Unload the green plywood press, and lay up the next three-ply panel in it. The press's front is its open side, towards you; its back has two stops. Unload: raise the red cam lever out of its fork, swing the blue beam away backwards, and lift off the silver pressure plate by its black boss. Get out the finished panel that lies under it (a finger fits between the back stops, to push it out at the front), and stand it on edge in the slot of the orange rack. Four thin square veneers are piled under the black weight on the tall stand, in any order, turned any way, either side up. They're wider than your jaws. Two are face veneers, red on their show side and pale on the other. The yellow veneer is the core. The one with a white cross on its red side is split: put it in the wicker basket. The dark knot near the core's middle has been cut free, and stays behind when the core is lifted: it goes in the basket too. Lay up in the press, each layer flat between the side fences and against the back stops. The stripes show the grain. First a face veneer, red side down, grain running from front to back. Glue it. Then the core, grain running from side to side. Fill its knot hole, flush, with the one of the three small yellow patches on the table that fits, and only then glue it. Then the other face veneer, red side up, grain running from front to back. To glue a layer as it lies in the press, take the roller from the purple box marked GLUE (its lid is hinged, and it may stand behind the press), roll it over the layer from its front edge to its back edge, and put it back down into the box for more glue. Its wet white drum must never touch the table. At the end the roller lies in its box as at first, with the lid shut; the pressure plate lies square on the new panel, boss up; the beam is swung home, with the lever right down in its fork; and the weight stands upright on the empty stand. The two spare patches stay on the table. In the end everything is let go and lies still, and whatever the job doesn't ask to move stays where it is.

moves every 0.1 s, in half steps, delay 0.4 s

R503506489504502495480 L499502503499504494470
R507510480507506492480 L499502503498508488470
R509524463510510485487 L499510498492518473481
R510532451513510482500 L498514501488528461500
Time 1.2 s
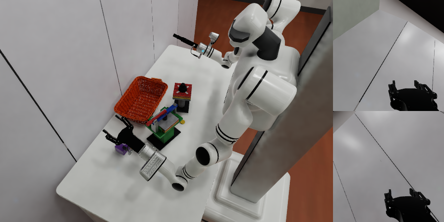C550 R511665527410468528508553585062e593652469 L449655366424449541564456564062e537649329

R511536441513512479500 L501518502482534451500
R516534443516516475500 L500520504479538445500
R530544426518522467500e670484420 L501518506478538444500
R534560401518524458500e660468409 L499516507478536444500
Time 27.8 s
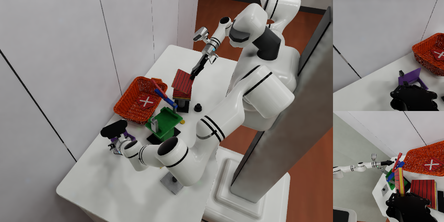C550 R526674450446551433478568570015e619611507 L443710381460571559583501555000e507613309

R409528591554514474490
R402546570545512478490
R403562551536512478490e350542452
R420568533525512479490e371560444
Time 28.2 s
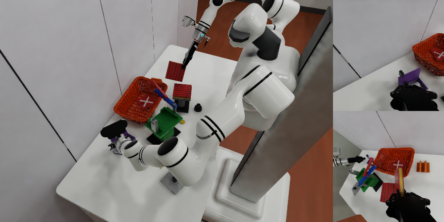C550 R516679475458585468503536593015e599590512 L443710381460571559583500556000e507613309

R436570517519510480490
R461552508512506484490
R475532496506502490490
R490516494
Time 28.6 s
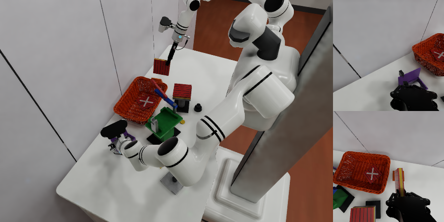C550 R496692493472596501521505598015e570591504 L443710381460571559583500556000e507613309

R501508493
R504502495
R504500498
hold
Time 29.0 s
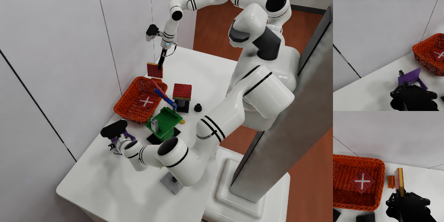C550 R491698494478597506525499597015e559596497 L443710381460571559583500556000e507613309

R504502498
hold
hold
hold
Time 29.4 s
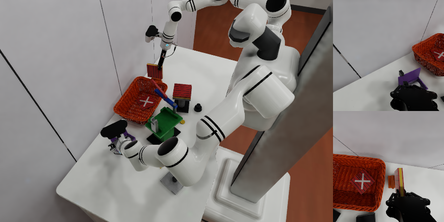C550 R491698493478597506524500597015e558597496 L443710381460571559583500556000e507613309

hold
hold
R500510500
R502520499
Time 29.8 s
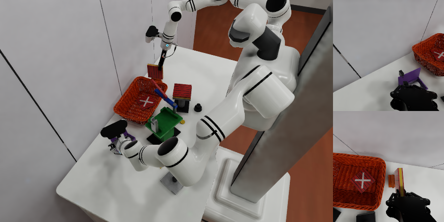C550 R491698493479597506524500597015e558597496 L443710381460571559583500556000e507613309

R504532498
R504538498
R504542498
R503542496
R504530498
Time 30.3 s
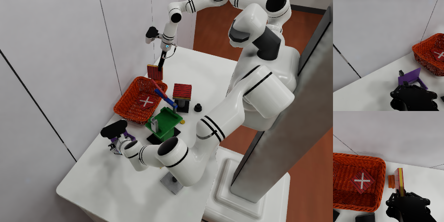C550 R491701493478597506524500597015e558599495 L443710381460571559583500556000e507613309

R503518496
R502510499
R502506499
R502502499500502500522
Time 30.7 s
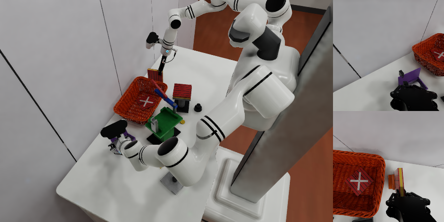C550 R491708493478597506524500597015e557603494 L443710381460571559583500556000e507613309

R502502499500500500522
R502502499500500500517
hold
hold
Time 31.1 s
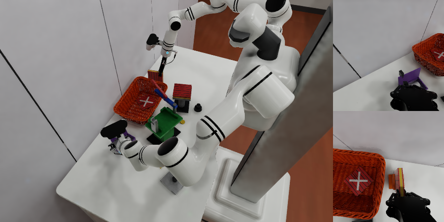C550 R491709493478597506525500597018e557604494 L443710381460571559583500556000e507613309

hold
hold
R503488501
R506476499
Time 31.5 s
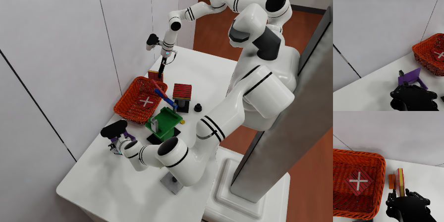C550 R491709493478597506524500597036e557604494 L443710381460571559583500556000e507613309

R516462500498498508500
R522454499497496515500
R548458501493492533490e619472583
R565464494489488550490e666486586
R586476487489490547494
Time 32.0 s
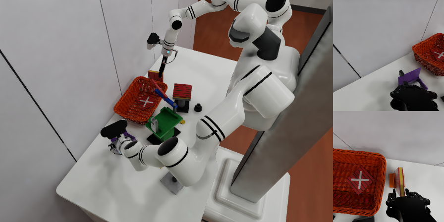C550 R493705491476597504523502597036e563601498 L443710381460571559583500556000e507613309

R590478477494492542500
R581476453498488542500
R590488452501492536500
R589496442502498533500
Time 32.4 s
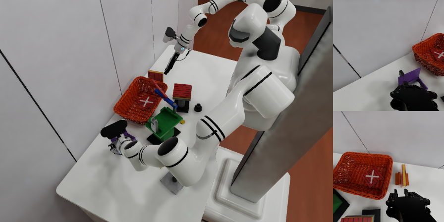C550 R504698487449586494514515598026e588600509 L443710381460571559583500556000e507613309

R583494436502502533500
R581498432505506534500
R579500436511510533500
R572508440514514529500
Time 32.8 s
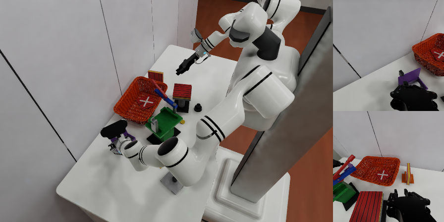C550 R518692475426567490500516599026e624612502 L443710381460571559583500556000e507613309

R564516446515516528500
R546514463511514519500
R529508477505512513500
R511500494504506507500
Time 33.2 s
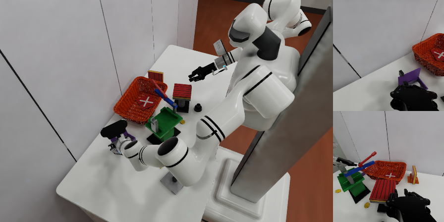C550 R533691461412547496499506600026e651624469 L443710381460571559583500556000e507613309

hold
R497498504
hold
hold
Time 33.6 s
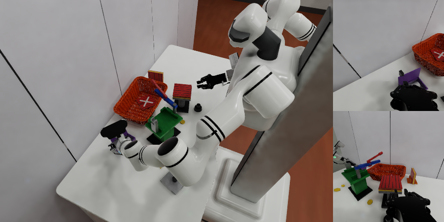C550 R540694455408538505505500600026e656625441 L443710381460571559583500556000e507613309

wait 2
R487498505497502499500 L511494499502504499526
R473496508493504499500 L521490497504506500526
R440490515487508498500 L548478492510510501520
R413490525481510495500 L574468484513514499500
R415498520485508497500 L595464477518518499500
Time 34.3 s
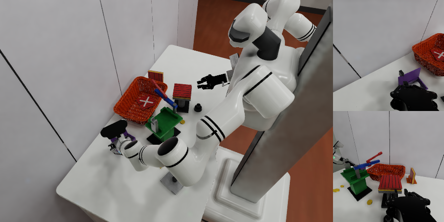C550 R539693456408538506506500600026e655627441 L444710381461571559584500555005e508613307

R431514508492504498500 L603458475519522501500
R461516496 L614460478521522500500
R484510491 L614458483522522502500
R497508481 L617464492523522501500
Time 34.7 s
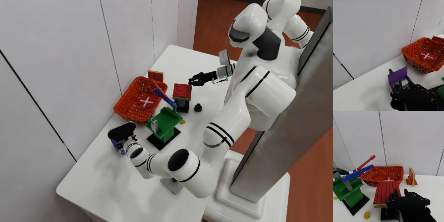C550 R525692460409541508513510599026e651633448 L457702380467563570589496545025e516613298

R495502471 L616468500523522501500
R498500467 L615478514524522503500
R497500470 L617486525525522504500
R497502474 L617492534525522504500
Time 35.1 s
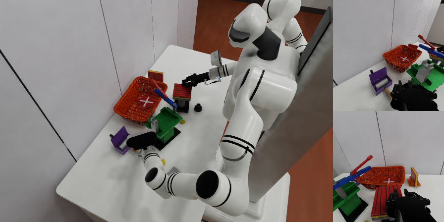C550 R520695459409542508514512598026e646639450 L481694377480551584596492528025e530614289

R498502476 L617496538526522506500
R503490489 L615500544528522505500
R504476500 L616500548528522505500
R531470510522474511500 L601498547526520506500
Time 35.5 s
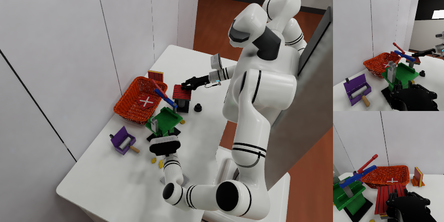C550 R519695453409541508514513598026e646639445 L505690381493535593599492510025e540620288

R559474511542450522500 L591500541523518505500
R569492505558448527500 L562500530516512505500
R560494489562452530500 L538498523512508500500
R547506474567464534500e476526452 L515498510505502502500
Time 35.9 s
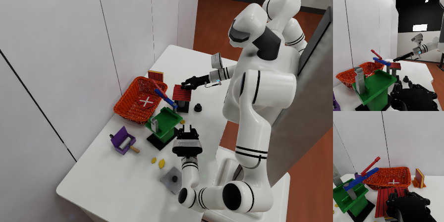C550 R520689452407537504508508599026e647637445 L527690390507517598600497494025e545630294

R534514467571472538500e456544442 L507498505
R519522448571482538500
R510522451576488538500
R501520444576496534500
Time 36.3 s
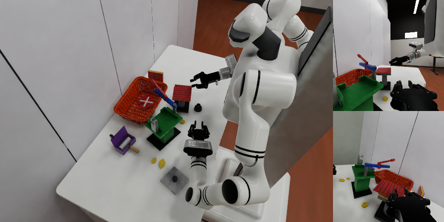C550 R535690452403518484477451584026e647637447 L536690394512509599599500488025e547636298

R495516446578502530500
R480506447566512521500
R468500454555520513500e477502458
R473496467536518507500e497496481
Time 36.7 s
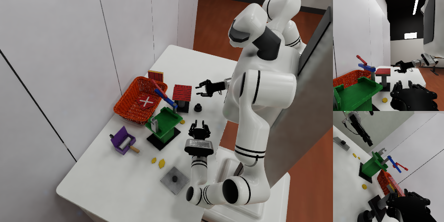C550 R538696444402505483487411545026e639643439 L537690394512509599599500488025e548636299

R484504488518514499500
R493502499509508500500
hold
hold
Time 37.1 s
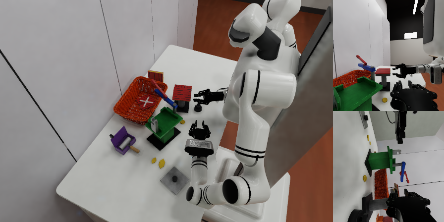C550 R533696433400499493501400504026e632646432 L537690394512509599599500488025e548636299

hold
hold
R488502500
R478502501500496500500
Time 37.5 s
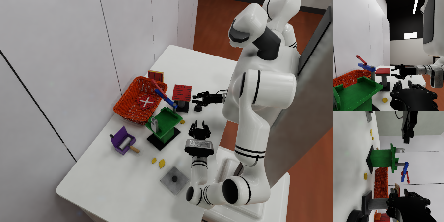C550 R532697434400500497500400500026e632646431 L537690394512509599599500488025e548636299

R470504500
R470502500
R477502499
R479500500
R488502500500500500474
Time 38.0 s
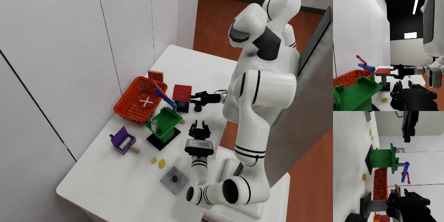C550 R528697434400499495501400500026e631647433 L537690394512509599599500488025e548636299

R496500500500500500474
R498500501500500500486
R500502500
hold
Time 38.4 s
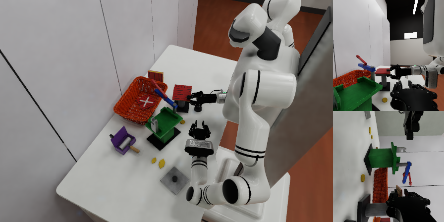C550 R524697433400499495501400500015e630648434 L537690394512509599599500488025e548636299

hold
hold
hold
R500492500
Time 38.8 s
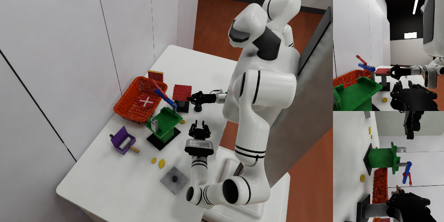C550 R524697433400500495500400500005e630648434 L537690394512509599599500488025e548636299

R500486500
R513478495498484501496e536492553
R527472492496466502496e542492596
R538478495487450501496
R542486488480440497496
R535478485473440488496
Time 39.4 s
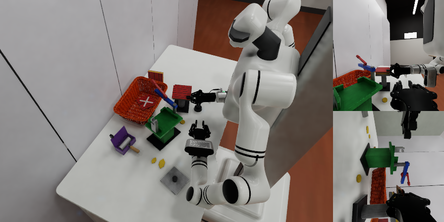C550 R524693432400497491502400501005e632647439 L537690394512509599599500488025e548636299

R528470485466442475496
R523468480465446465496
R522470481468448458496
R520474478468452451496
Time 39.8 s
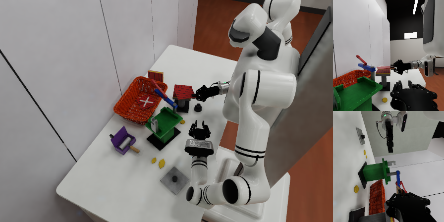C550 R531688429411495455495402520005e634645463 L537690394512509599599500488025e548636299

R515478478471454447496
R513486479474458444496e420466570
R511490478476460440496e410474552
R511496474480460438496
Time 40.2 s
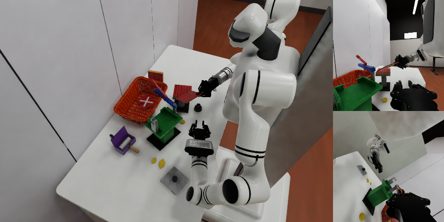C550 R536680424433501426455419539005e625638486 L537690394512509599599500488025e548636299

R506498474481460437496
R498498476483464445496
R495498471486468450496
R497496474491478466496
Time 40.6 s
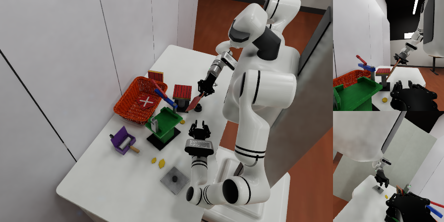C550 R539679418460509409415459533005e608633498 L537690394512509599599500488025e548636299

R497496481495486482496
R500500491497492490496
R498498496
hold
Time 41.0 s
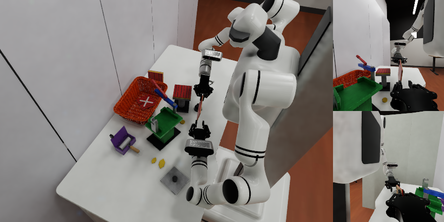C550 R539679414484509402401495516005e589631498 L537690394512509599599500488025e548636299

Re508506498
Re508506498
hold
hold
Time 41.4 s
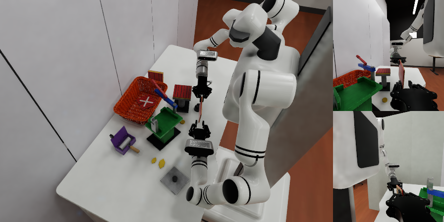C550 R539679413488509401401499512005e584632496 L537690394512509599599500488025e548636299

hold
hold
hold
hold
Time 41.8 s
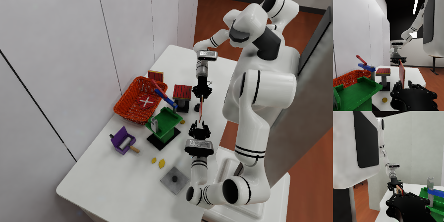C550 R539679413488508401401500512005e584633496 L537690394512509599599500488025e548636299

hold
L502500508
L504502516
L506502524499500498500
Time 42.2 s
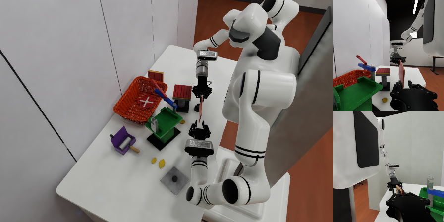C550 R539679413488509401401500512005e584633496 L537690394512509599599500488025e548636299

L508502530
L508502532
L508502530
L506502527
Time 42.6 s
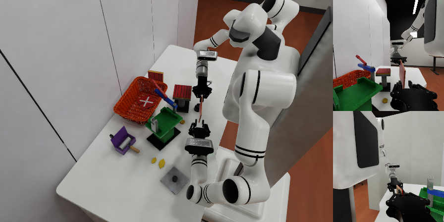C550 R539679413488509401401500512005e584633496 L537691397512509599599500488025e548637299

L504500523
L502500512499500498475
L503498505499500498475
L503500501500500500486
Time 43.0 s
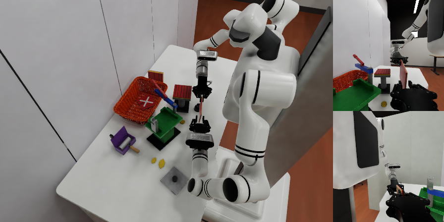C550 R539679413488509401401500512005e584633496 L538691402511510599599500489025e548638300

hold
hold
hold
hold
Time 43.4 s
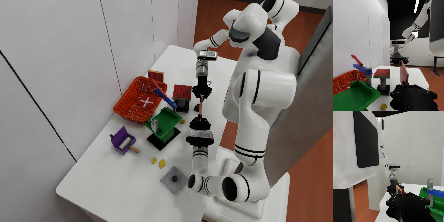C550 R539679413488508401401500512005e584633496 L538691404512510599599499488004e549638301

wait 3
R500500500500500500520
R500500500500500500520
R500500500500500500516
hold
hold
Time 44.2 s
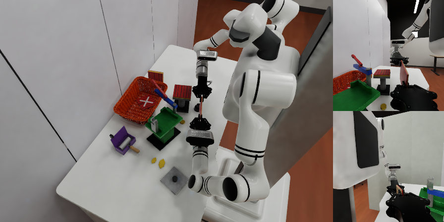C550 R539679413488508401401500512008e584633496 L538691404511510599599499489004e549638301

hold
hold
R503498514
R504498528
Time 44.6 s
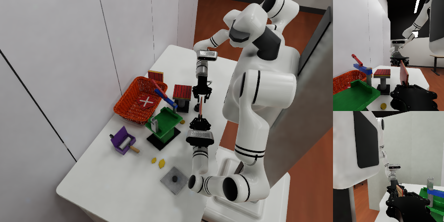C550 R539679413488508401401500512024e584633496 L538691404511510599599499489004e549638301

R504498537
R502496537
R500498530504508498500 L497500495500496491496
R499502519507514496500 L494498489498492483496
R500514532517528489500 L485498474498482463496
R498520547524542482500 L477498462499474444496
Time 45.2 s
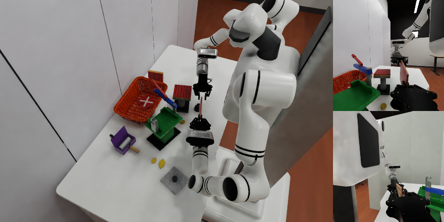C550 R540679419488508401401501512024e587631498 L538691404511510599599499489004e549638301

R500528562528556480500 L471500452502468428496
R501534568528564480500 L467498448507464421496
R505536571525570479500e653454484 L467502448513464420496
R505536571522572481500e651472455 L466502450517464420496
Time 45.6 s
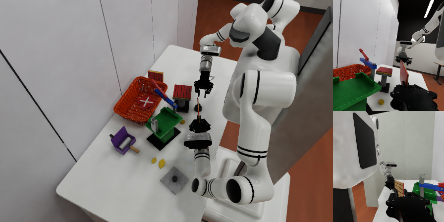C550 R540679423472519406405505530024e600625503 L535691400502509600596472500004e552637299

R509538566515572485500 L462502457524466420496
R510536563511572491500 L459504459530466422496
R507534558505574497500 L458510473529470433496
R505530554503576501500 L458512482530474442496
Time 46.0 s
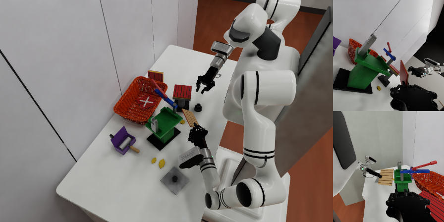C550 R539684435436538433430507571024e628617500 L528691389481506598560422517004e557636298

R503526551501570506500 L469508494522482461496
R500518546500562512500 L479504500513490479496
R500512532499542510500 L491502500506496490496
R497504520497526506500 L496500502
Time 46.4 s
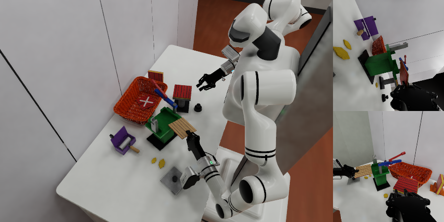C550 R540692449412543481479500598024e652621470 L519693382460501591507400504004e559639302

R498500513499512503500
R498500505e495502478
Re498502488
hold
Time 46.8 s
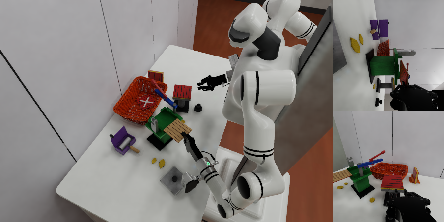C550 R540694454407538504504500600024e657625446 L517694382457500590500400500004e560641304

hold
hold
hold
hold
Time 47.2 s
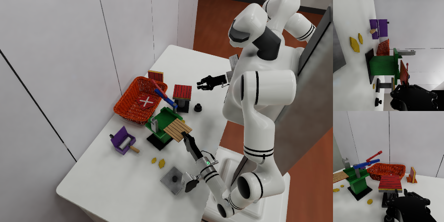C550 R540695455408538505506500600024e656626442 L517694382457500590500400500004e560641304

R487498505497502499500 L492504507
R474498507495504498500 L487510514
R440496515487508498500 L477508524
R412494523481512495500 L469504531
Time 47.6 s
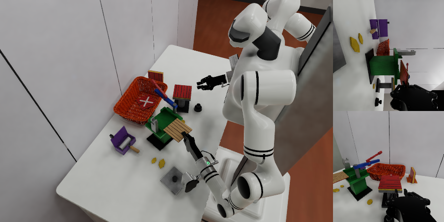C550 R540694455408538505506500600024e655627442 L517694382457500590500400500004e559642304

R416498517486508496500 L467502532
R432510505490504499500 L470500533
R464516497495502498500 L475500525
R484510493 L480502518
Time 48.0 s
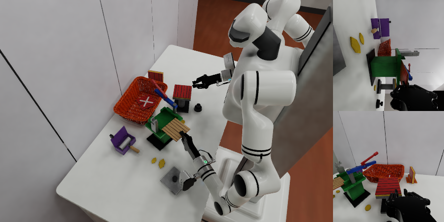C550 R529694459409541508513509599024e652631446 L513696386457501590499400500004e557643306

R498508483 L490500510
R496504472 L496500505
R496502468 L498500501501500502518
R495502471 L498500501501500502518
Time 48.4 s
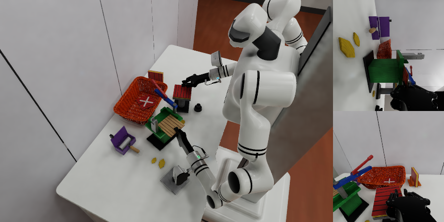C550 R520696459410542508515513598024e646639449 L509697390457500590499400500004e555644308

R497502474 L511498494501500502514
R498502476 L525498486
R501492490 L532502480
R504478500 L535502481
